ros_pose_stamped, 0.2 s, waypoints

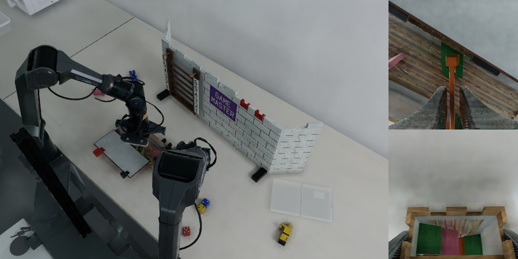R 261 3 31, -3 68 -73, -100 -4 0, 84. L 261 114 35, -1 1 -100, -56 83 1, 14. Camera -108 -512 1010, 43 43 -79, 70 -71 -1
right_pose: {position: {x: 0.2611, y: 0.0031, z: 0.0311}, orientation: {x: -0.671, y: 0.644, z: 0.267, w: 0.253}}
right_gripper: {position: 0.0843}
left_pose: {position: {x: 0.2613, y: 0.1142, z: 0.0349}, orientation: {x: 0.292, y: -0.956, z: -0.004, w: 0.005}}
left_gripper: {position: 0.0142}

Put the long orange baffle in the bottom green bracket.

right_pose: {position: {x: 0.2611, y: 0.0031, z: 0.0311}, orientation: {x: -0.671, y: 0.644, z: 0.266, w: 0.253}}
right_gripper: {position: 0.0432}
left_pose: {position: {x: 0.2601, y: 0.1136, z: 0.0328}, orientation: {x: 0.287, y: -0.958, z: -0.002, w: 0.003}}
left_gripper: {position: 0.0146}
